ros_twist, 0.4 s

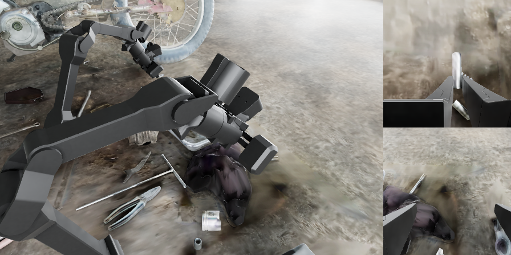R 356 -241 279, 75 2 -67, 2 -100 -1, 86. L 457 494 85, 50 2 -86, 3 -100 -1, 8. Camera 18 -579 673, 40 69 -61, 87 -50 0

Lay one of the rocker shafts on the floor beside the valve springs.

right_twist: {linear: {x: 0.000, y: 0.000, z: 0.000}, angular: {x: 0.00, y: 0.00, z: 0.00}}
right_gripper: {position: 0.086}
left_twist: {linear: {x: -0.014, y: 0.078, z: -0.138}, angular: {x: 0.00, y: 0.01, z: 0.07}}
left_gripper: {position: 0.001}
